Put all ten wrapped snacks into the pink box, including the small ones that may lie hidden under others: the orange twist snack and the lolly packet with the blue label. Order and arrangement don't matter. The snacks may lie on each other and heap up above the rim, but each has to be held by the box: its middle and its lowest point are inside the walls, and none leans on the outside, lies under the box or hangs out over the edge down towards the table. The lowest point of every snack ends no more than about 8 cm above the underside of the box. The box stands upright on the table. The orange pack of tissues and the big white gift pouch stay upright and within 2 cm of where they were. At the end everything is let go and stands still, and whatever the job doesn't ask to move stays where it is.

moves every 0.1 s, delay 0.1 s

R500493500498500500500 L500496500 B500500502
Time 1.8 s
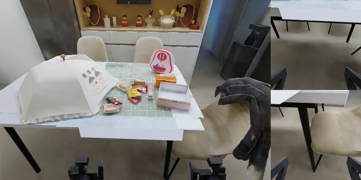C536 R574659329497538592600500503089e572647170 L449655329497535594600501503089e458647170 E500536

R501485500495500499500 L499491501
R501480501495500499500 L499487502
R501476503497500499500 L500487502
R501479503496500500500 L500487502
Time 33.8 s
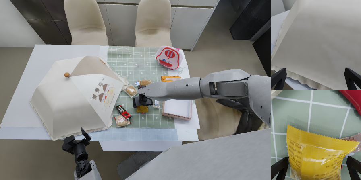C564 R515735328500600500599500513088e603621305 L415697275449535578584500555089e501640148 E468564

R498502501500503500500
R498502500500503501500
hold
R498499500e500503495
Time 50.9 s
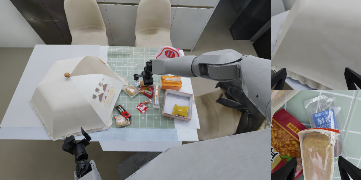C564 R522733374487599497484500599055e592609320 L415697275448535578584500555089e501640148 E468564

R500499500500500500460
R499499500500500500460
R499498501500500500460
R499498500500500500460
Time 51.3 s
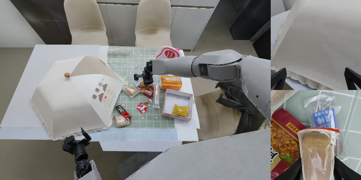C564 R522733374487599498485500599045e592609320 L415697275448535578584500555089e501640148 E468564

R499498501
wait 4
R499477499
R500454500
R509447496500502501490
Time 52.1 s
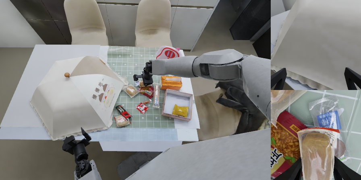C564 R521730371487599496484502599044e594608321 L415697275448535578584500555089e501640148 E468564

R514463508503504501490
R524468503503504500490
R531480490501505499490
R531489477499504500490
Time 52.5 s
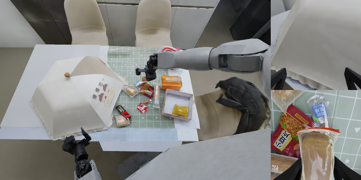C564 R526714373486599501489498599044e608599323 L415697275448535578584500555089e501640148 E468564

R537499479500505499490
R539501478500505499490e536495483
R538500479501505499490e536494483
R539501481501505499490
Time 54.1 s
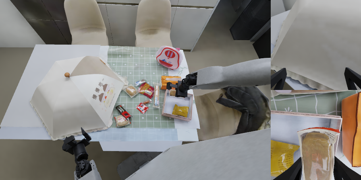C564 R576714342487599508517495598044e651582304 L415697275448535578584500555089e501640148 E468564

R529513485501504499490
R522524487500503500490
R517528490500503499490
R507517491e499511493
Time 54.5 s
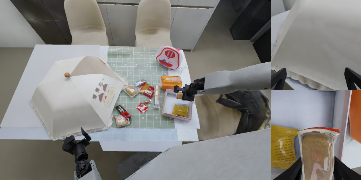C564 R588720338489599510523493597044e654581301 L415697275448535578584500555089e501640148 E468564

R500513496e498512493
R500515498
R503518495
R500514497
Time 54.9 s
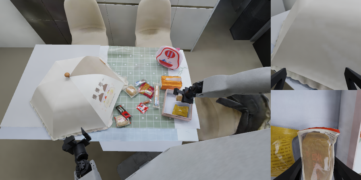C564 R588726336489599511524492597044e653586299 L415697275448535578584500555089e501640148 E468564

R500510499
R500508500
R500507500
R500506499
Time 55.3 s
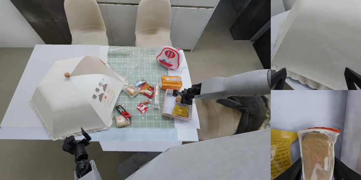C564 R588731336489599510524493597044e651589299 L415697275448535578584500555089e501640148 E468564

R500506498
R500506499
R500503499
hold
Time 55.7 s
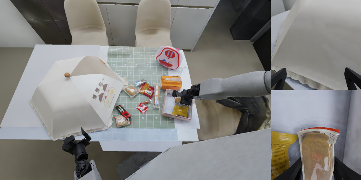C564 R588733336489599510524493597044e650591299 L415697275448535578584500555089e501640148 E468564

hold
hold
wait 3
R501499500500500500514
R501499500500500500510
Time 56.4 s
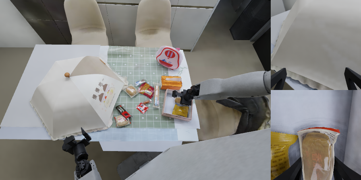C564 R588734336489599510524493597045e649592298 L415697275448535578584500555089e501640148 E468564

R500499499500500500509
hold
hold
hold
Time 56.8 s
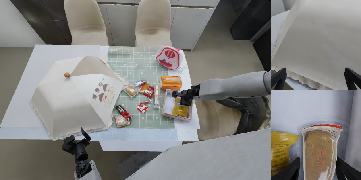C564 R588734336489599510524493597053e650591298 L415697275448535578584500555089e501640148 E468564

hold
R500476501
R500454501
R491446507500496500500
R487449516501492498500
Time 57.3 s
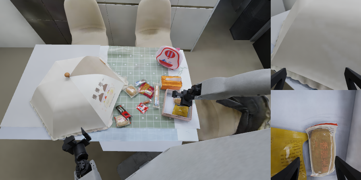C564 R586725333488599508522495597053e652586299 L415697275448535578584500555089e501640148 E468564

R475469521501492498500
R462486522500492500500
R458497518500492500500
R460499518500493500500
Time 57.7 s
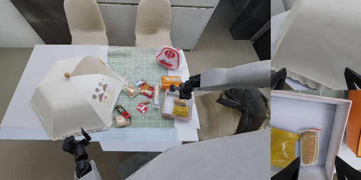C564 R579714340491599507511494599053e652582302 L415697275448535578584500555089e501640148 E468564

R463499518500493500500
R464498521500493499500
R462498521500493499500
R460498521500493500500e474518511
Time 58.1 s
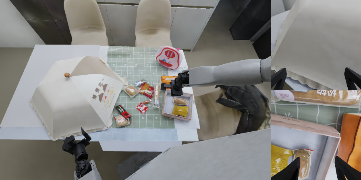C564 R566716346492600505500495600053e643590307 L415697275448535578584500555089e501640148 E468564

R461498520500493500500e473517511
R463499518500493499500
R463499518500493499500
R460497521501493499500
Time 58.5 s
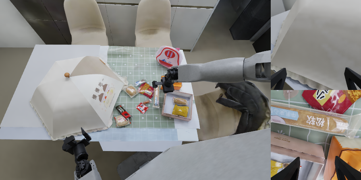C564 R553717352494600503490497599053e633596311 L415697275448535578584500555089e501640148 E468564

R460497521501493499500
R459496522500492500500
R461497520500492500500
R461497521500493500500
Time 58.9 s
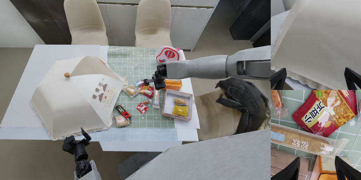C564 R540717359496600502479498598053e620600317 L415697275448535578584500555089e501640148 E468564

R461497520500493499500
R461497520500493499500
R459496520500492500500
R461496519500492500500
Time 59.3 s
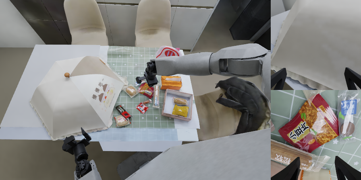C564 R527718366498600500469499595053e606603321 L415697275448535578584500555089e501640148 E468564

R465497517501493499500
R474497512501496500500
R481502508500497500500e478506499
R487507506499497500500
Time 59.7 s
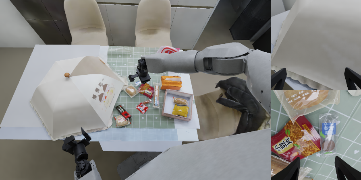C564 R515719371499600500461499592053e593604324 L415697275448535578584500555089e501640148 E468564

R490509507500498500500
R492508503500498499500
R493506502
R493504503500498500500
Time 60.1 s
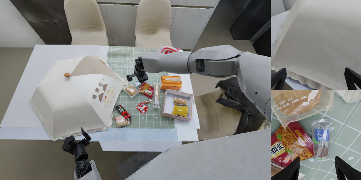C564 R512722374500600500459500591053e587607323 L415697275448535578584500555089e501640148 E468564

R492503502
R493503502500498500500
R494503502
R495502502
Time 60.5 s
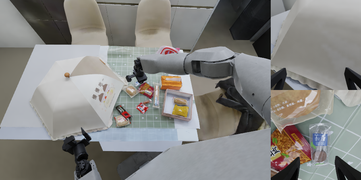C564 R511724375500600500457500590053e583608322 L415697275448535578584500555089e501640148 E468564

R496499501
R498498500
R499498500
R499498501
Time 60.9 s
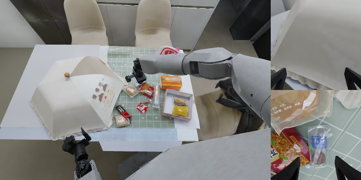C564 R510725375500600500456500590053e581609322 L415697275448535578584500555089e501640148 E468564

R499498501
R500498500
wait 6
R492507500
R485514500
R484512498500501500500
R488511496
R495513498
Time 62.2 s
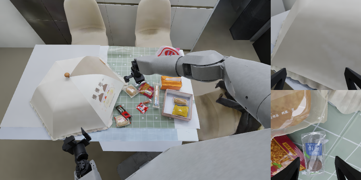C564 R506729376500600500457500590053e574611320 L415697275448535578584500555089e501640148 E468564

R501514500
R500512497
R500509499
R499506499
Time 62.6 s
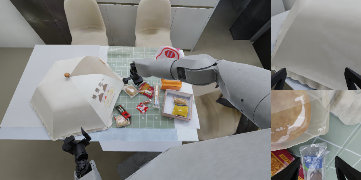C564 R505734375500600500456500590053e569613318 L415697275448535578584500555089e501640148 E468564

R499505499
R498506498
R497507497
R497506497
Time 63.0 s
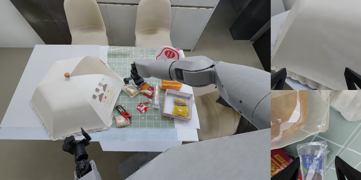C564 R506736376501600500457500590053e567614316 L415697275448535578584500555089e501640148 E468564

R499504498
R500502499500500500460
R500500499500500500460
R499499499500500501460
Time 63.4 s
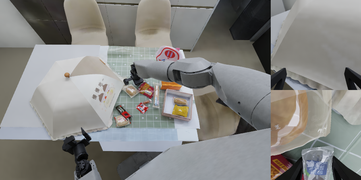C564 R505737376501600500457500590042e565615315 L415697275448535578584500555089e501640148 E468564

R499500499500500501460
R500500500500500500460
hold
hold
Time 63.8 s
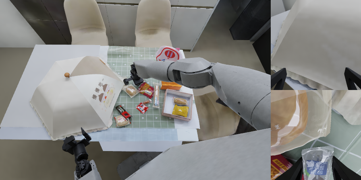C564 R505737376501600500457500590042e565615315 L415697275448535578584500555089e501640148 E468564

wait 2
R499482500
R499477499
R500461502
R508452506502498501490
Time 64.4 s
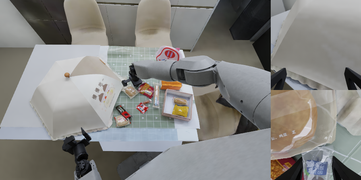C564 R503734371500600499455501589042e571613318 L415697274448535578584500555089e501640148 E468564

R508460507502496502490
R510457505502493501490
R519467493502491501490
R522478478501490502490
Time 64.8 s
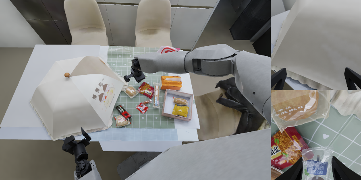C564 R507718372499600501449498586042e586605324 L415697275448535578584500555089e501640148 E468564

R528486479502491502490
R532492479502491501490
R533498477501491501490e540494492
R532499475501491501490e538495490
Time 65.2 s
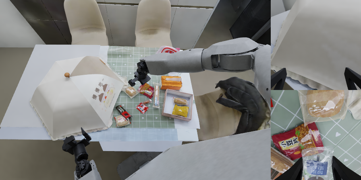C564 R515713364495600503437494578042e601600325 L415697275448535578584500555089e501640148 E468564

R521500482500495500490
R520499482500495500490
R523498481502492502490
R525496474501490503490
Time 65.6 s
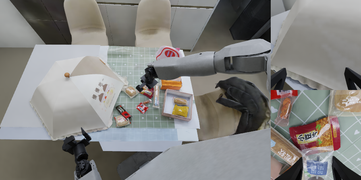C564 R524713356493600504430492571042e612598322 L415697274448535578584500555089e501640148 E468564

R523499485500495500490
R524500486501495499490
R523497482502492501490e526494488
R525496474501491503490e531492485
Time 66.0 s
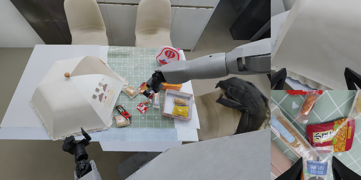C564 R533713349491599505423490563042e621595320 L415697274448535578584500555089e501640148 E468564

R521501479500495501490
R527502480500495499490
R525498482502492501490
R525496475501490502490
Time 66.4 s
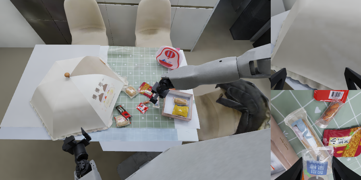C564 R540714339488599505417487554042e630593316 L415697274448535578584500555089e501640148 E468564

R519497486501495500490
R522499484501495500490e519494488
R524498480502492501490e523492485
R528499471501491502490
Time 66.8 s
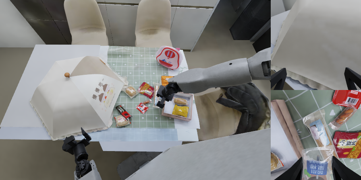C564 R547713334485599507412483545042e637590312 L415697274448535578584500555089e501640148 E468564

R525501478499495499490
R523501483500495500490
R521500484502492502490
R525501478502491502490
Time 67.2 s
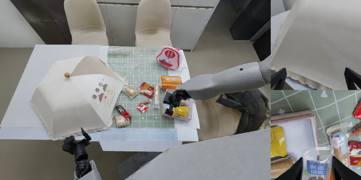C564 R556715324483598506408482535042e644587308 L415697274448535578584500555089e501640148 E468564

R522515480501493500490e511502487
R519529485500494499490e502513488
R513534490500495500490
R504521489
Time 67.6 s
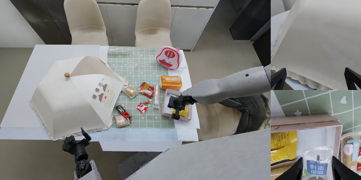C564 R564721319481598506405480525042e647587305 L415697274448535578584500555089e501640148 E468564

R500515494
R497514501
R498515503
R498512500
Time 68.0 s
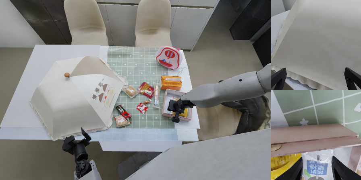C564 R565729317481598505405480524042e645592304 L415697274448535578584500555089e501640148 E468564

R499510499e498509494
R499508499e499507494
R502508497
R502507497
